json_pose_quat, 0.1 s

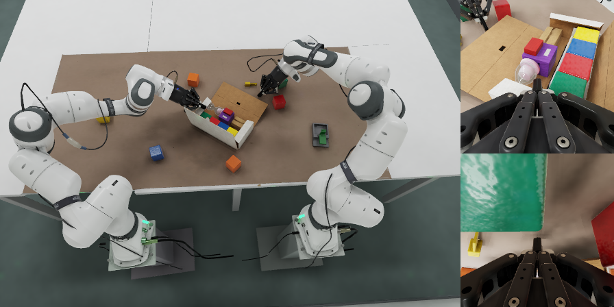R 605 -206 18, -27 62 -74, -92 -40 0, 0. L 503 75 77, -17 -83 -54, -98 20 -1, 1. Camera -234 -6 1111, 43 -3 -90, -5 -100 1
{"right": {"position": [0.605, -0.206, 0.018], "rotation": [0.197, -0.780, 0.512, 0.301], "gripper": 0.000}, "left": {"position": [0.503, 0.075, 0.077], "rotation": [0.373, 0.552, -0.681, 0.306], "gripper": 0.001}}

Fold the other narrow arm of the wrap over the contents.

{"left": {"position": [0.506, 0.078, 0.077], "rotation": [0.370, 0.554, -0.682, 0.302], "gripper": 0.000}}
